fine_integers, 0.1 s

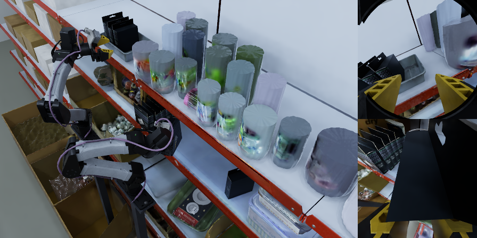R 203 -210 151, 75 35 -56, 49 -87 11, 30. L 213 237 429, 96 -26 -8, -27 -91 -31, 67. Camera -344 -961 1118, 47 58 -67, 77 -63 0
20337,-21027,15070,-25459,-7469,-13937,3011,21298,23727,42932,-21912,6563,-21016,6687

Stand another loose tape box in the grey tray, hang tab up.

16446,-14111,17029,-22165,-12149,-12486,0,18852,17038,38165,-22451,12273,-20054,6784
